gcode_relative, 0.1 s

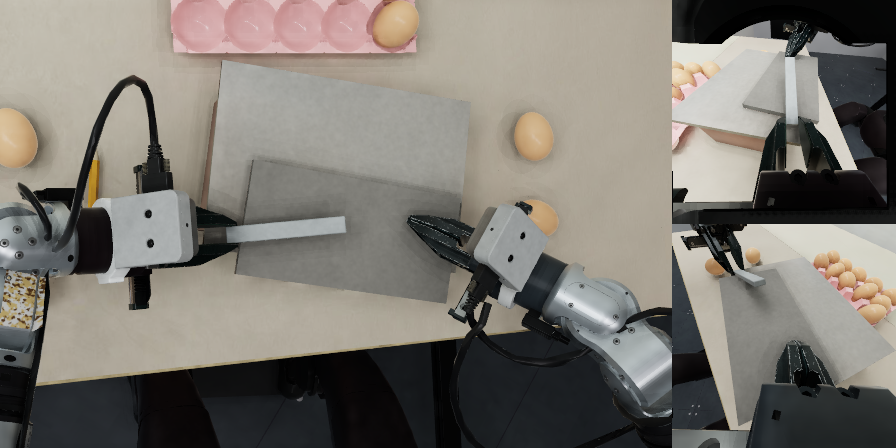R 309 -69 91, 42 69 -59, 85 -52 1, 0. L 300 105 86, 3 -94 -35, -99 -7 9, 14. Camera 305 200 699, 1 -30 -95, 0 -95 30

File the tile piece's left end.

T1 G91 G1 X0.0 Y0.0 Z0.0 A-0.1 B0.2 C0.1 S0.0
T2 G91 G1 X5.5 Y-1.1 Z-0.1 A0.0 B0.2 C0.8 S0.0
